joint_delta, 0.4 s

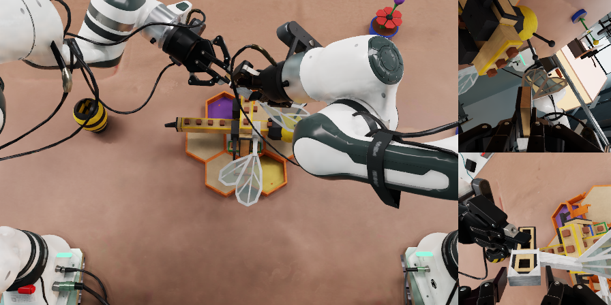R joints 10 -16 49 -138 35 165 53, 325 -4 336, 34 53 -78, -25 -75 -61, 52. L joints -37 20 7 -111 -77 95 -18, 371 19 303, -53 -81 -24, 65 -58 50, 16. Camera -89 19 1042, 36 1 -93, 0 -100 -2

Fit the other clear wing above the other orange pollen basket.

R455443552490456512577501 L494420499384426557392484
